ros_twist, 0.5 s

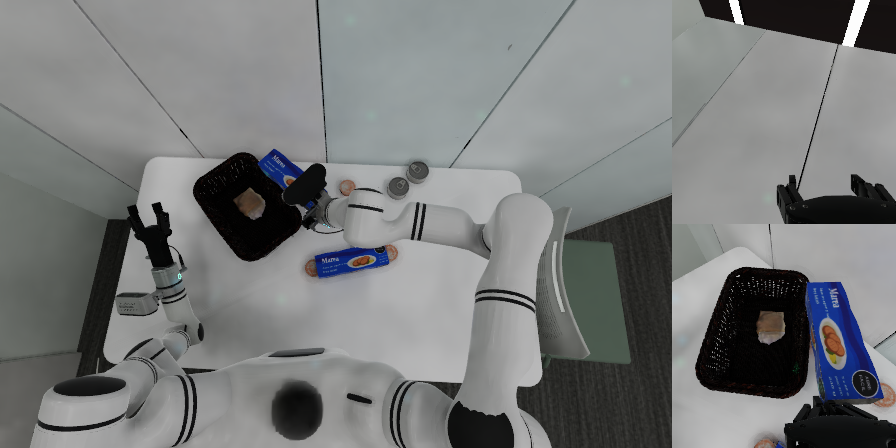R 374 20 177, 29 35 -89, 75 -67 -2, 1. L 342 382 269, 83 18 52, -1 -94 34, 62. Camera 122 -55 958, 28 2 -96, 3 -100 -1

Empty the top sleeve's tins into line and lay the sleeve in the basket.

right_twist: {linear: {x: -0.035, y: 0.126, z: -0.005}, angular: {x: 0.03, y: -0.02, z: -0.14}}
right_gripper: {position: 0.000}
left_twist: {linear: {x: 0.000, y: 0.000, z: 0.000}, angular: {x: 0.00, y: 0.00, z: 0.00}}
left_gripper: {position: 0.062}
